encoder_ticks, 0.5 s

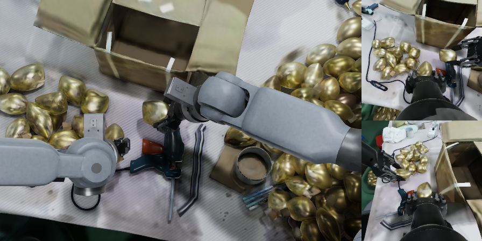R joints 7 72 -73 86 62 -41 -13, 446 132 87, 8 49 -87, 99 -16 0, 60. L joints -15 -26 93 -128 -129 -7 -63, 357 233 90, 38 7 -92, 19 -98 0, 59. Camera 97 11 1270, 28 5 -96, 18 -98 0
2123,2870,1216,3022,2754,1580,1901,60,1877,1750,3110,592,576,1970,1334,59

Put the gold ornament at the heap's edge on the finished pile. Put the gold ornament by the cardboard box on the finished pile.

2127,2998,1168,2923,2848,1606,1965,19,1931,1878,3129,583,686,2038,1409,19
